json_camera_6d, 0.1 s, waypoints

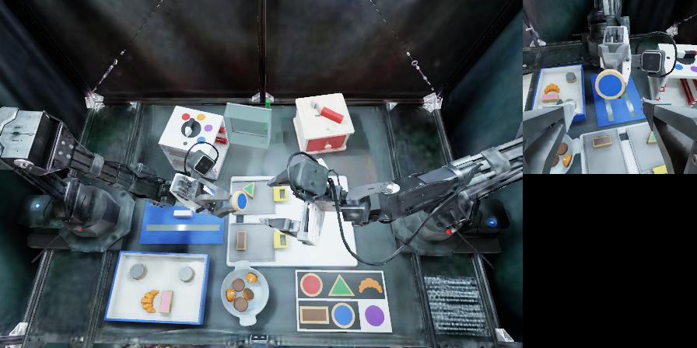R 13 53 586, -85 5 52, 20 -89 41, 61. L -60 56 631, 85 -5 -52, 48 46 75, 36. Camera 878, -1 -42 -91
{"right": {"position": [0.013, 0.053, 0.586], "rotation": [-0.481, -0.455, -0.749, 0.197, -0.889, 0.414], "gripper": 0.061}, "left": {"position": [-0.060, 0.056, 0.631], "rotation": [-0.198, 0.889, -0.413, 0.481, 0.455, 0.749], "gripper": 0.036}}

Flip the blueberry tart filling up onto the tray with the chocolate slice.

{"right": {"position": [-0.003, 0.046, 0.597], "rotation": [-0.478, -0.458, -0.749, 0.206, -0.888, 0.412], "gripper": 0.061}, "left": {"position": [-0.060, 0.056, 0.630], "rotation": [-0.192, 0.888, -0.418, 0.481, 0.456, 0.749], "gripper": 0.025}}
